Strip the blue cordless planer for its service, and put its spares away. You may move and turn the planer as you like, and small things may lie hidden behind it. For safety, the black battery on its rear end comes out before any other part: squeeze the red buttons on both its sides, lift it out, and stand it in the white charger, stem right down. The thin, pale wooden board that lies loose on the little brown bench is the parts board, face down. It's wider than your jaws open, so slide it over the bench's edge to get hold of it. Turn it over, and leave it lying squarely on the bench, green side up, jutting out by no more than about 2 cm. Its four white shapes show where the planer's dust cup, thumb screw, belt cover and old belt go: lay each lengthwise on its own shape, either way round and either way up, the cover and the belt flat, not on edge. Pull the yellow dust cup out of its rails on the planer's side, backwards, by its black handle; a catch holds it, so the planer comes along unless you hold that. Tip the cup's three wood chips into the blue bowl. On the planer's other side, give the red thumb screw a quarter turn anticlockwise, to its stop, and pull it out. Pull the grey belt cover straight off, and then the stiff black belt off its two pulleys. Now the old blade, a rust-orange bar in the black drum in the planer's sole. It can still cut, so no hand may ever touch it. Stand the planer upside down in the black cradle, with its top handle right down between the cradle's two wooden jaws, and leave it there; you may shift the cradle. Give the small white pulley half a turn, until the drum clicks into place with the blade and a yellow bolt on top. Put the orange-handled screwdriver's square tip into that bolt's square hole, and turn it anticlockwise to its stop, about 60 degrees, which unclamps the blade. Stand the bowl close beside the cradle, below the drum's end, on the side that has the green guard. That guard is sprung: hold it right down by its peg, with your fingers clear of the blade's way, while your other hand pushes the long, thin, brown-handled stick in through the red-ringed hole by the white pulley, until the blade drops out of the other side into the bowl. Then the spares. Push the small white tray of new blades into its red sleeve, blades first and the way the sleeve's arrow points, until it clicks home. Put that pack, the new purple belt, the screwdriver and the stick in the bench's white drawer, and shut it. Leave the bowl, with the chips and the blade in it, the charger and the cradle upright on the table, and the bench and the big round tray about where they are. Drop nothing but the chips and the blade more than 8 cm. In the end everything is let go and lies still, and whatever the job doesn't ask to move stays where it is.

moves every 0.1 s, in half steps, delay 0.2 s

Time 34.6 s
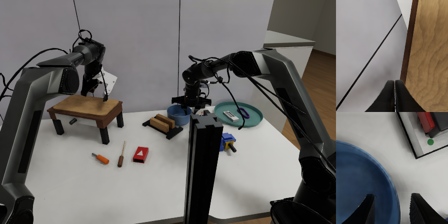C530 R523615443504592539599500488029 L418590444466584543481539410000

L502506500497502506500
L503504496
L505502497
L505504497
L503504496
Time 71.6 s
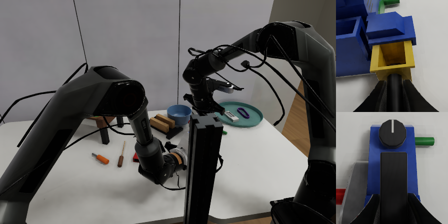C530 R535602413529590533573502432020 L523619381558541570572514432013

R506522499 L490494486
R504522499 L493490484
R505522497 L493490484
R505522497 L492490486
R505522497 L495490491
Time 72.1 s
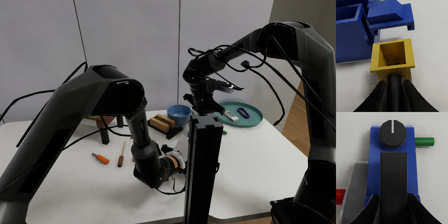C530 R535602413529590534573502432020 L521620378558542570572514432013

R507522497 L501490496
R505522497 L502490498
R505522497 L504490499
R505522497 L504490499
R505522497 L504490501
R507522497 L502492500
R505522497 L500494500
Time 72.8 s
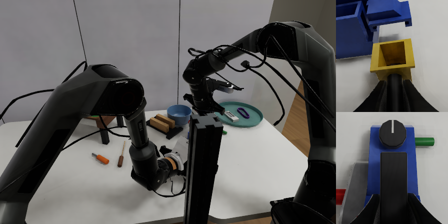C530 R535602414529590534573502432020 L520620377558542570572514432013

R505522497
R505522497
R505522497
R505522497
R505522497
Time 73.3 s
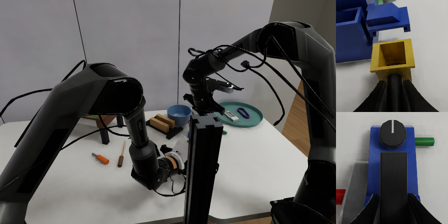C530 R535602414529590534573502432020 L520619377558541570572514432013

R503512494 L475488514502490500490
R501504492 L453472526506482499490
R500496490 L435460537511474496490
R500496490 L445466535511478496490
R512488488 L449464550513476494490
R523478484500500500490 L451464562517476493490
R534470481 L447460574521474494490
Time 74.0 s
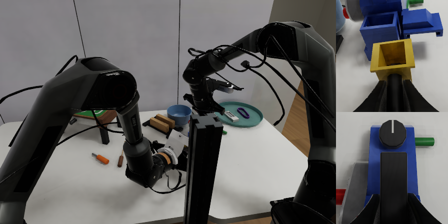C530 R535602414529590534573502432020 L512614381551538577579515441013

R531472483 L462466556517480495490
R541464477 L477472563516480493490
R546454467502500500490 L485478575514480492490
R552446460 L487476589516476491490
R542448471 L483484574512480492490
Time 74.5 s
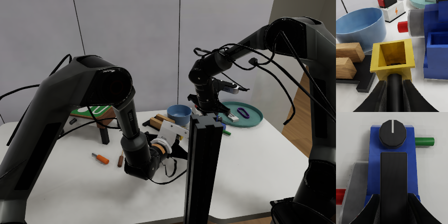C530 R540601411528590534573503432020 L505608392540528587587517454013

R539448472504496499490 L489490573511482494490
R542448469506494499490 L497494579513482494490
R549446462506494499490 L500492591517480493490
R542452469 L500496573513484494490
R542454469 L500498573515484496490
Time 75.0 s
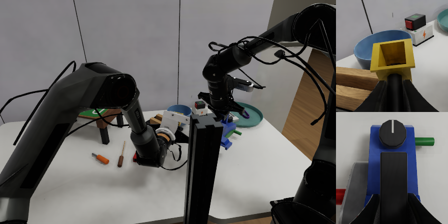C530 R548596404527590535574504433020 L505604407530517594593515468013

R543452465504496501490 L504500580519482497490
R550450458504494501490 L507498590521480498490
R540458466 L502500571516484499490
R524468480 L505494564507482493490
R510476492 L510494561500482486490
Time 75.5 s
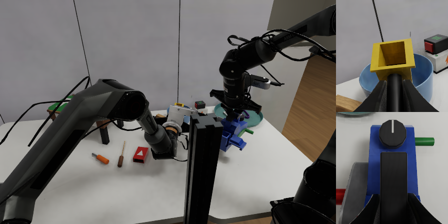C530 R556590397526589537576505435020 L507603422520505598597515480013

R505478495 L516494560497482483490
R505478495 L512498547496486485490
R505478495 L514502535494490487490
R505480497 L518502523492494488490
R505484497 L521502518492498488490
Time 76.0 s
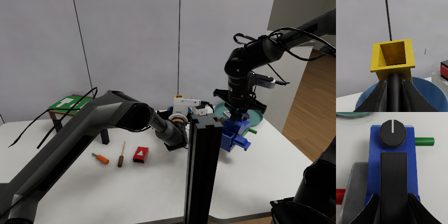C530 R558589395525589538576506436020 L509600434508501600600505492013

R505488497 L520500514492500490490
R502492498 L518502511493500491490
R500494502 L518502511493500493490
R497496504 L518502511495500493490
R497498504 L518502511495500493490
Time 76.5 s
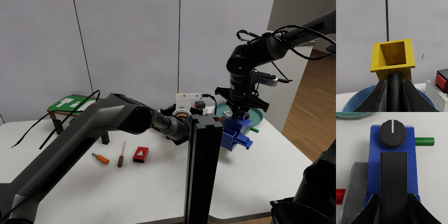C530 R559587394525589538576505436020 L512598437505505600600496495013

L513504506
L508508503
L506508503498500467490
L506508503497498435490
L506506503495498410490
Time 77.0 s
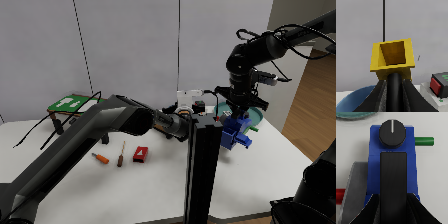C530 R558587395525589538576506436020 L514598438504507600600491497013

L506506501495498400490
L506506501495498398490
L506506501495496398490
L506504501495496398490
L506504501495496398490
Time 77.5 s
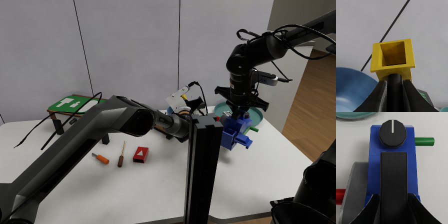C530 R558587395525589538576506436020 L513598438504507600576435502013

L506506501495498398490
L506504503495498398490
L506504503495498398490
L506504503497498400490
L506502503497496400490
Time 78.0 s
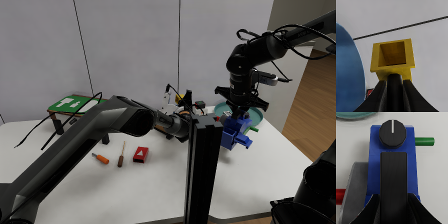C530 R558587395525589538576506436020 L513599438504508600514401507013

L506502503497496400490
L504502503497496400490
L504504503495498398490
L504504501495498398490
L504504501495496400490
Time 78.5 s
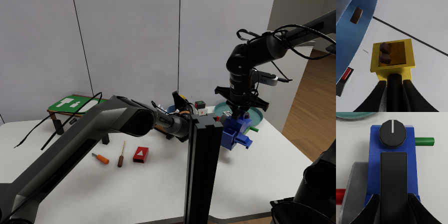C530 R558587395525589538576506436020 L513600438504507600446416508013

L504504503497498433490
L504502503500500465490
L504500503500502490490
L504500503
L504502503
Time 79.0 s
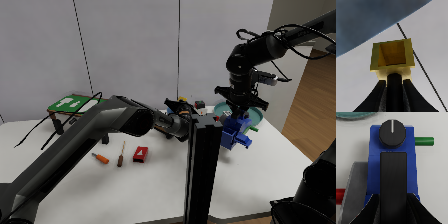C530 R558587395525589538576506436020 L514600438503508600412454507013

L504502503
hold
hold
hold
hold
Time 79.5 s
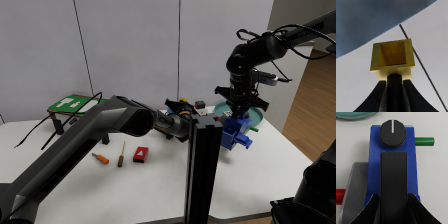C530 R558587395525589538576506436020 L514601438504508600411454507013

hold
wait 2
L500502500503502543490
L500500500505504588490
L500500500507506623490
L498498500507506637490
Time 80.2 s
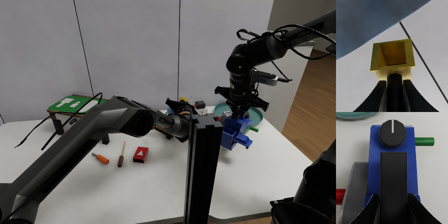C530 R558587395525589538576506436020 L515601438505508600417445508013

L498498500508506639490
L498498500508506639490
L498498500508506639490
L498498500508506641490
L498498500508506641490
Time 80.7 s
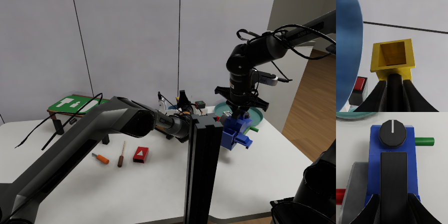C530 R558587395525589538576506436020 L514600438505508600485402508013

L498498500508506641490
R487504502505486507490 L498498502508506639490
R473506503509472516490 L498498500508506639490
R467508504511466518490 L467492500503506600490
R467506504511466518490 L439484500499504563490
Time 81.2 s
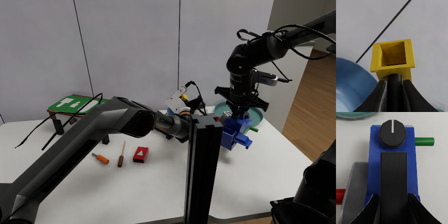C530 R558587395523589539578507438020 L515599438506508600579439500013

R469504503509470518490 L415476499495502532490
R475504502508478514490 L426472503497500516490
R471502501508480514490 L427468501498502510490
R467500504509478516490 L426470495496506510490
R462500506511476518490 L418470492494508511490
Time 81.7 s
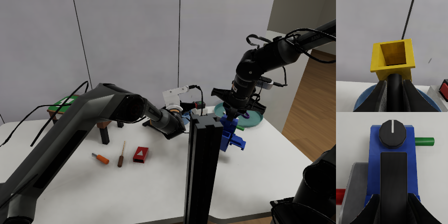C530 R552589396505588547587519455020 L504597438506512599597474497013

R467498504509480516490 L432474496495506507490
R461496505511480518490 L429472498495504507490
R456492509513478520490 L426474495494506509490
R448492509514476523490 L416474492492508511490
R454490508513482520490 L430476494494506509490
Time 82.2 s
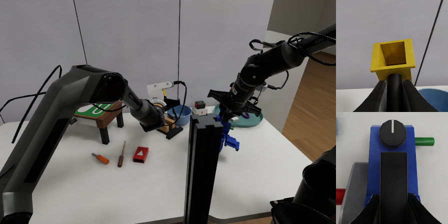C530 R547590396493586551591526468020 L491594438509517598598480494013

R451486512515482521490 L428478494494506509490
R447486513515482521490 L422478495494506509490
R438486516516478523490 L416478492494508511490
R447488513515482521490 L430480494497504508490
R443484514516484523490 L428482492497504508490
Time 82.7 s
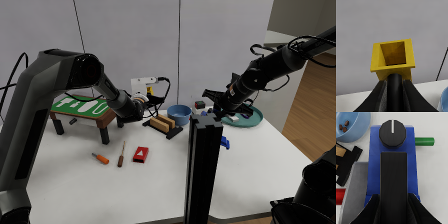C530 R538589398476580555591538484020 L475590436514523596599489489013

R440480516518484523490 L424484491495504507490
R430478520520482526490 L417486490494506509490
R440476516518486523490 L428486492497504506490
R436474517520486524490 L429486490497504506490
R432470519524486526490 L425486489497504506490
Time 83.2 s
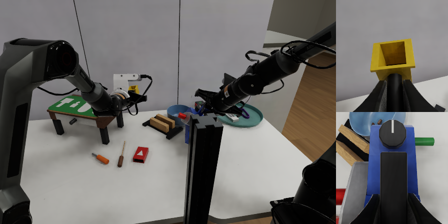C530 R529589401463573558588547498020 L459588436516528595599495485013

R425466522527486529490 L417486488497504506490
R438466520524490526490 L431486490
R437460522526492525490 L429488488497502504490
R435458523528492527490 L425488487497504506490
R428454526529490529490 L417486486497506506490
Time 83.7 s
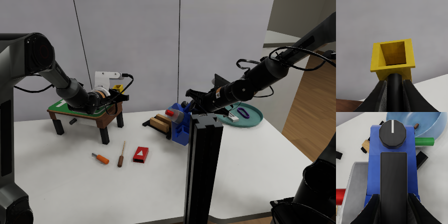C530 R519588403450563560583555512020 L444586435517531594598499483013

R441450526528492527490 L431488488
R436444528530492527490 L431488486497502504490
R430438528534492528490 L427486487497504506490
R424434529537492531490 L417482486497504508490
R438436528531494530490 L431482490499502506490
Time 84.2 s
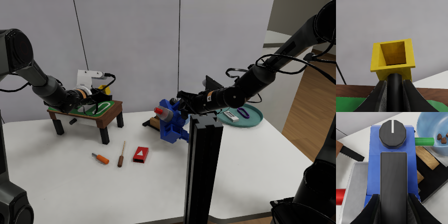C530 R509588405440552561577560524020 L429586433519534592598502479013

R438432528531494530490 L432480492499502506490
R434430529533494530490 L426480493499504506490
R424428527537492533490 L416478492499504508490
R437430522533494530490 L430482492
R437426524533494530490 L433484490499502504490
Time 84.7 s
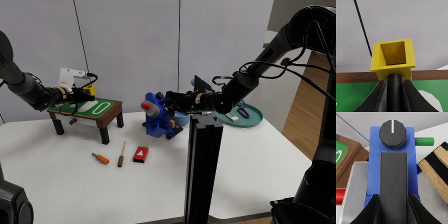C530 R498586408433539563570562536020 L416585431520538591597507476013

R435422525535494532490 L431486490499504504490
R427420526537494533490 L422488491497506506490
R440422520533496532490 L435494491
R440420518533496532490 L457500492498502502490
R442420518533496532490 L476504496
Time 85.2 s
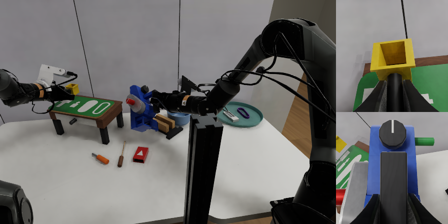C530 R485583411425524562560562550020 L400582429519541589596513474013

R444420519533496532490 L488504498
R451420516531496532490 L490502498501502496490
R463422512527498529490 L492500499
R481426507522500524490 L494508499
R491432503517500521490 L498514502
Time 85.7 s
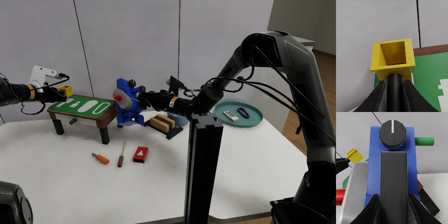C530 R472580414420508559552559562020 L393583428519543588595515472013

R498434502515502521490 L500518502
R497434504515502521490 L500510502
R497434504515502521490 L500508500
R499434504515502521490 L500510500
R500438502513502519490 L500514500
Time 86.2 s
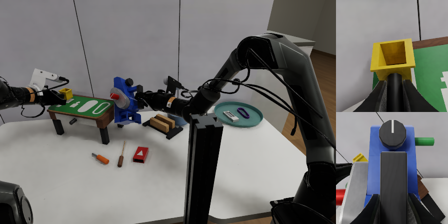C530 R470579414419506559550559564020 L392586428520543588594516471013

R502450502509502516490 L500518498
R502466502506502511490 L500512498
R502480502503500507490 L500506498
R502492500
hold
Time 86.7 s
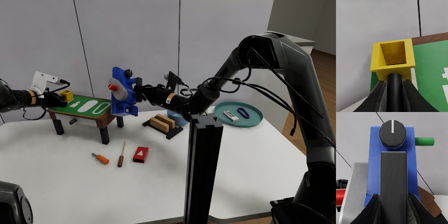C530 R470572414419495559546559567020 L392589428520543588594516471013

hold
R502506500
R502506500
R502506500
R502506500
